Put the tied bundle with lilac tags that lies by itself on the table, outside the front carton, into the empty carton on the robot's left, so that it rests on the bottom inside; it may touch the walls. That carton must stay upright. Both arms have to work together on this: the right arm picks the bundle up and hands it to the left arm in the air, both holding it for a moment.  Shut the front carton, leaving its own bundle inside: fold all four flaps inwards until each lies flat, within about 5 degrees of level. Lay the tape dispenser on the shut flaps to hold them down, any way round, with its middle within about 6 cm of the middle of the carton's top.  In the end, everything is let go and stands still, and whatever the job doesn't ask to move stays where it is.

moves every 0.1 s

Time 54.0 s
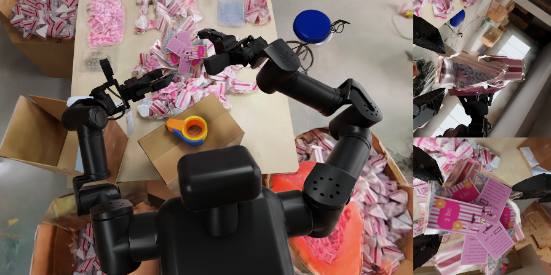C572 R498709399438562548472426561074e607684318 L477712379589500545536439429064e421722271

L503500501
L503500501
L503500502
L503500502
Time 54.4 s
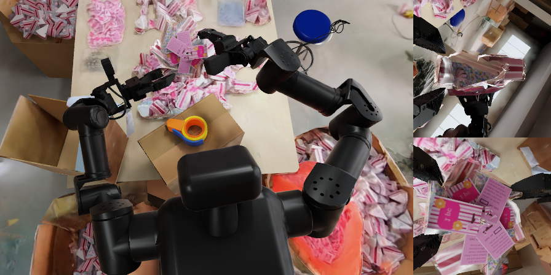C572 R498709399438562548472426561074e607684318 L478712379589500545536439429064e422722271

L503500502
L502500501
hold
L501501501501500501460
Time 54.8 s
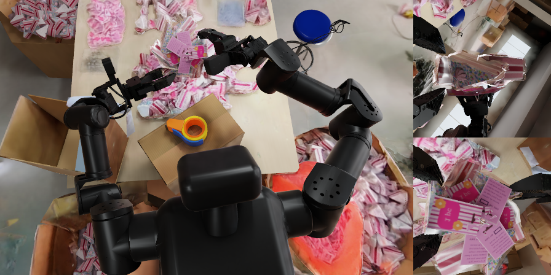C572 R498709399438562548472426561074e607684318 L479712380589500545536440429060e422722272

L501501501501500501460
L501500499500500500460
L500499500500500500463
L500499500500500500468
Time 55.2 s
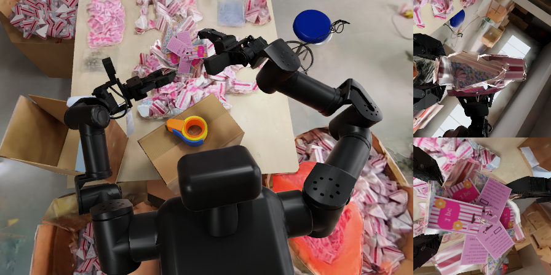C572 R498709399438562548472426561074e607684318 L479712380589501545536440429031e422722272

L500500500500500500470
L500500500500500500471
L500500500500500500471
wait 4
R500500500500500501522
R500500500500500501522
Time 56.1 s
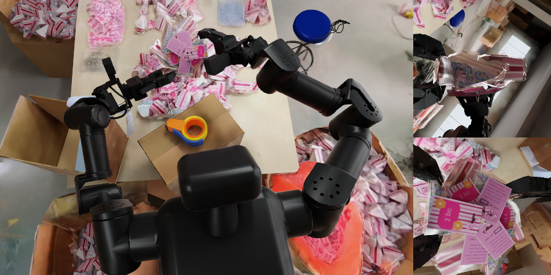C572 R498709399438562548473425561080e607684318 L479712380589500545536440429031e422722272

R500500500500500500519
R501500500500500500510
hold
hold
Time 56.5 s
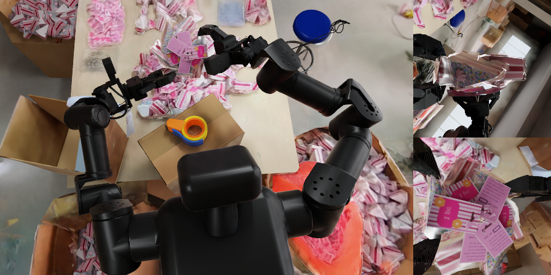C572 R498709399437562548473425561095e607684318 L479712380589501545536440429031e422722272

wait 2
R511487492
R522474484
R532462481
R536458478
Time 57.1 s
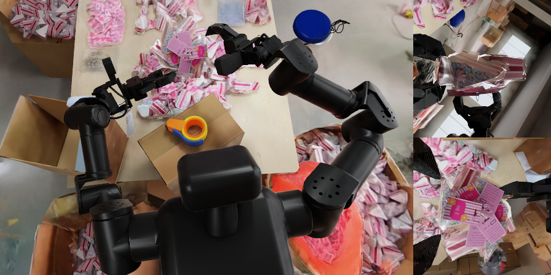C572 R507699392437562547473426561095e614680313 L479712380589501545536440429031e422722272

R523473488
R509490498
hold
hold
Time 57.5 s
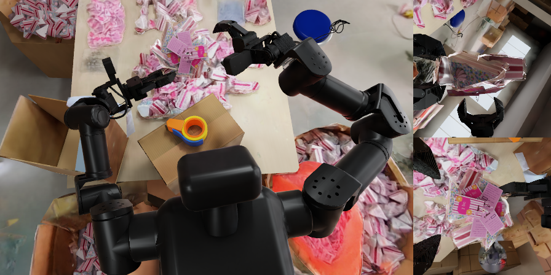C572 R510694390437561548473425560095e618677311 L479712380589501545536440429030e422722272

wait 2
L495501502501499501490e498499499
L478504506503497503490e492497496
L454510510505493507490e484494492
L430513513507490512490e476490488
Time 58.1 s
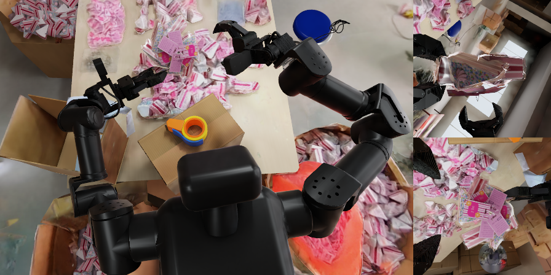C572 R511694390437561548473425561095e618677311 L470713382587503549543445428030e419721270

L411512511509489517490e470486485
L398510505511489521490e466481482
L389506495512490526490e464477478
L385503484510493531490e463472477
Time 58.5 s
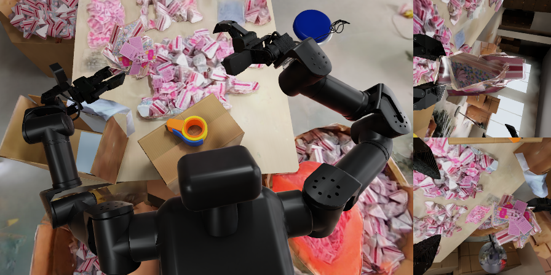C572 R511694390437561548473425561095e618677311 L425718384574522564567480429030e404712263

L385498472508496535490e463467477
L389493462505499537490e465463476
L394491453500501539490e468460477
L400487447495503539490e472458478
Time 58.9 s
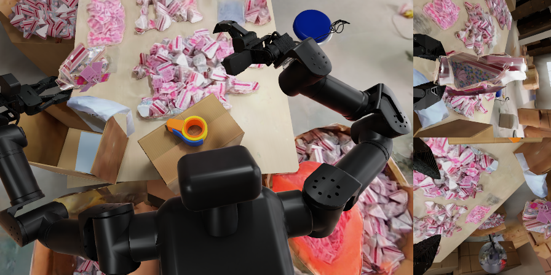C572 R511694390437561548473425561095e618677311 L385716370557550566567518428030e391699254

L408483442491504537490e477457481
L416480440489504535490e481458482
L426478440487504532490e485461484
L437477443486503527490e489465487
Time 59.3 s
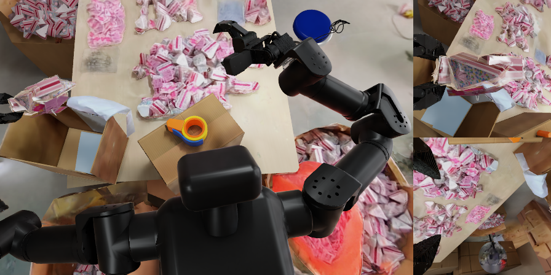C572 R511694390437561548473425561095e618677311 L348708343523584549543537418030e383681247

L449478451487502521490e493470491
L463481463490500515490e495478494
L478488478494499508490e498487496
L491494491498499503490e499494499
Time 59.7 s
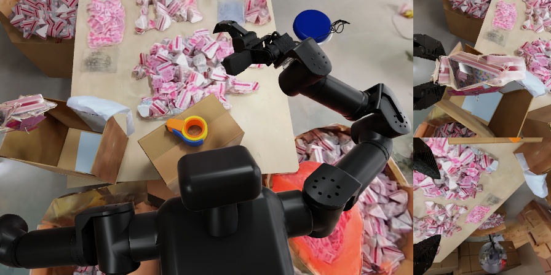C572 R511694390437561548473425561095e618677311 L335703331508592539535534413030e381673244

L497498497
hold
hold
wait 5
L498508501499500500490e500500502
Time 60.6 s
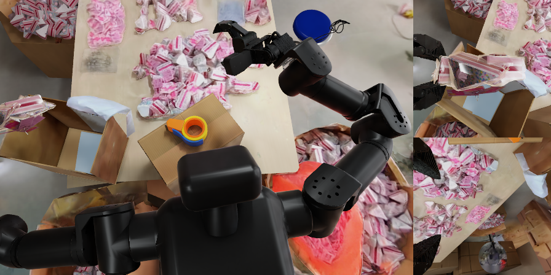C572 R511694390437561548473425561095e618677311 L334703330507592538535534413030e381674244

L495529502498498498490e501507505
L491559503496495496490e504517510
L494587504493494494490e507526516
L502606504491494494490e510531522
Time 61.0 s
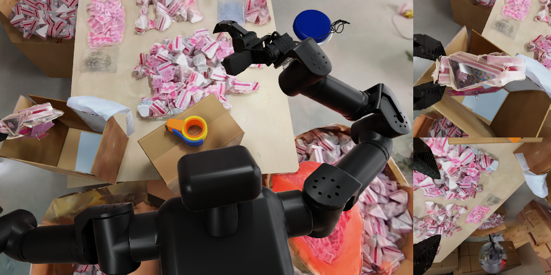C572 R511694390437561548473425561095e618677311 L331729332508594532543526413030e383680249

L513615504489496495490e513533526
L523618501488500497490e516532530
L531612500487503499490e519529533
L535599498487505501490e520524534
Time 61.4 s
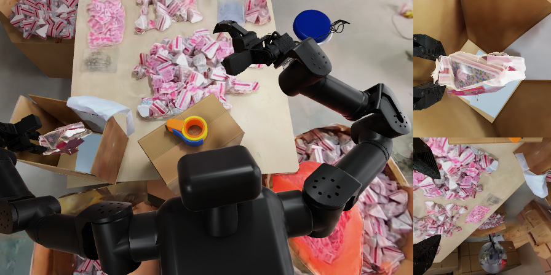C572 R511694390437561548473425561095e618677311 L340776332510598515543510410030e390693261

L533580499489507503490e520519532
L527561497490508504490e519514529
L520542498492507503490e515509524
L512522500496504502490e509504516
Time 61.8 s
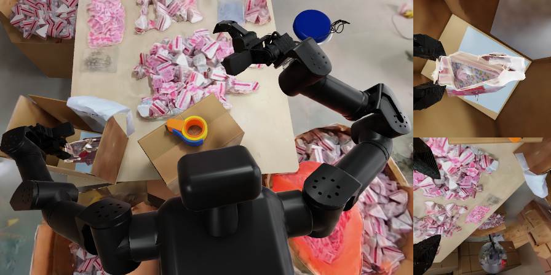C572 R511694390437561548473425561095e618677311 L350799331506600502534500406030e397699271

L503507500e503501504
hold
hold
L498499500
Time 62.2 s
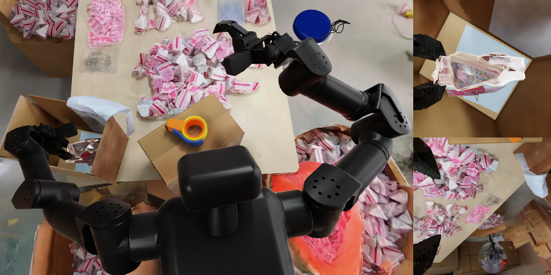C572 R511694390437561548473425561095e618677311 L351800331505600502533500406030e397699271

L498499500
hold
hold
L500501500
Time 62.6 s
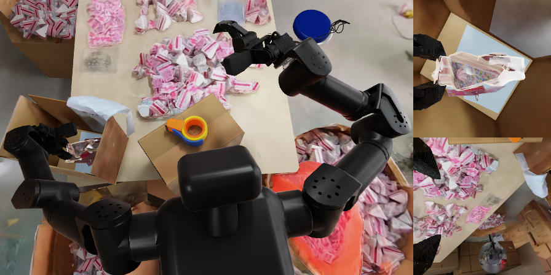C572 R511694390437561548473425561095e618677311 L350800331505600502533500406030e397699272

L500502500
L501503500
L502503501
L501503501
